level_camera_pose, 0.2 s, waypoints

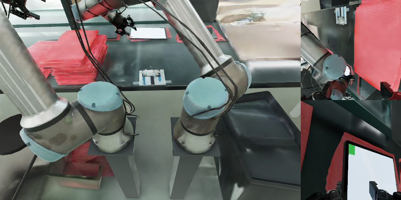R -132 529 1096, 60 74 30, 76 -64 5, 53. L -475 276 800, 72 61 33, -65 76 -1, 87. Camera 565, -2 74 68, 100 2 0
R467632524560574530576436505053 L381569450572561533435576499087

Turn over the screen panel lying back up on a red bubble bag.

R466631524560574530576436505052 L381569450571561533435576499088
